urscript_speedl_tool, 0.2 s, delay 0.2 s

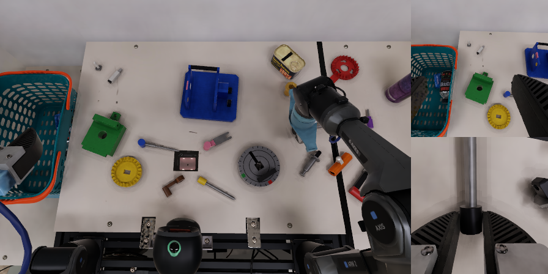R 254 656 219, 22 97 5, 18 1 -98, 24. L -315 341 100, 0 62 79, 100 -2 2, 93. Camera 685, -1 96 29, 100 1 0

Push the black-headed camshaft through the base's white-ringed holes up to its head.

speedl(in_tool([0.030, -0.023, 0.009, 0.02, 0.01, -0.03]), a=5) # right
rq_move(255) # right
speedl(in_tool([0.000, 0.000, 0.000, 0.00, 0.00, 0.00]), a=5) # left
rq_move(0) # left
